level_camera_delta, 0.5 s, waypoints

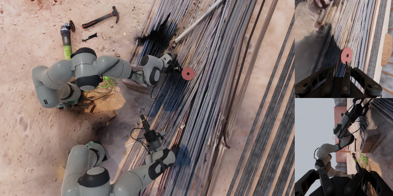R -31 1068 -30, -40 0 92, 0 100 0, 88. L 232 1233 289, 70 71 -2, 71 -70 -2, 31. Camera 1305, 1 100 7, 100 -1 0

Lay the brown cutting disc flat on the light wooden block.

R500500500500500500500 L519512499500500499499
